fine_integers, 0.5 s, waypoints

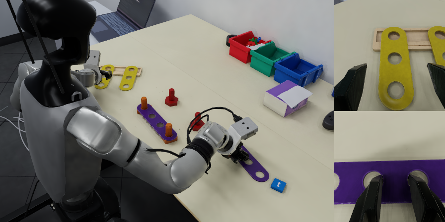R 399 -214 12, 67 -15 -73, -25 -97 -3, 30. L 268 368 50, 63 64 -44, 71 -71 -1, 71. Camera -188 -595 708, 49 61 -63, 78 -63 0
39871,-21399,1214,28323,-3679,11355,3007,26822,36810,5022,-21841,-8931,-13627,7126

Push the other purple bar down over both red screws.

39177,-16543,7394,28391,-3826,10994,2327,26821,36799,5006,-21860,-8934,-13612,7216
